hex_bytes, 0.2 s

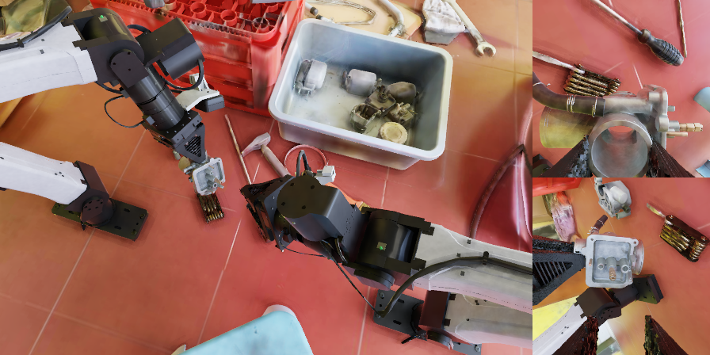R -22 533 204, -65 55 52, 27 81 -52, 30. L -129 559 299, 35 89 -28, 69 -45 -58, 33. Camera 728, 1 91 41, 100 -1 0

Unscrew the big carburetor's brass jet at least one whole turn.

7FD7F98417F97FC7F8AE38078438207E67E67FAFFF
